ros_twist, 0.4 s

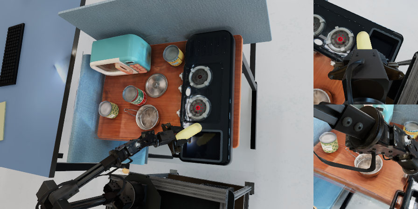R 215 -191 118, 30 -53 -79, -87 -48 0, 30. Camera 160 -499 892, 17 46 -87, 11 -89 -45

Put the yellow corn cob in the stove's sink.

twist: {linear: {x: -0.029, y: -0.051, z: -0.033}, angular: {x: -0.24, y: -0.10, z: -0.57}}
gripper: {position: 0.018}
